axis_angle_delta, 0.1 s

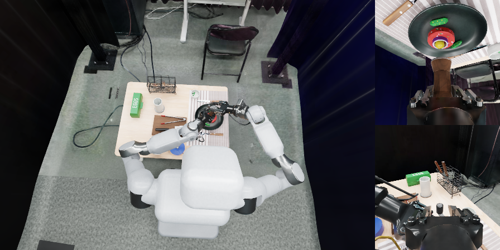R 535 -93 235, 35 81 -47, 92 -40 0, 39. L 538 -125 164, 71 -51 -49, 58 82 -1, 38. Camera -21 28 1351, 35 1 -94, 5 -100 1

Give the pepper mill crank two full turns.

right position: 0.1 0.2 -0.4; rotation: -0.94 0.33 0.10 0.4; gripper: 3.9
left position: 0.0 0.0 0.0; rotation: 0.19 -0.65 -0.74 0.1; gripper: 0.0
